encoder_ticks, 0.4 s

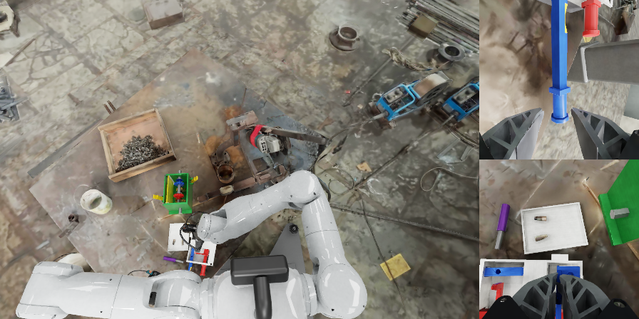R joints -6 -92 -18 -105 115 39 -40, 218 215 116, 8 41 -91, 98 -20 0, 5. L joints 114 22 -22 -114 -86 -8 -39, -7 293 58, -9 -70 -71, -18 -69 70, 27. Camera 51 39 1213, 41 -2 -91, -5 -100 -1
1974,998,1840,849,3361,2492,1596,5,3350,2300,1793,755,1067,1957,1600,27

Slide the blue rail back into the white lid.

1930,974,1796,893,3306,2465,1621,0,3357,2247,1787,752,1075,1961,1644,28
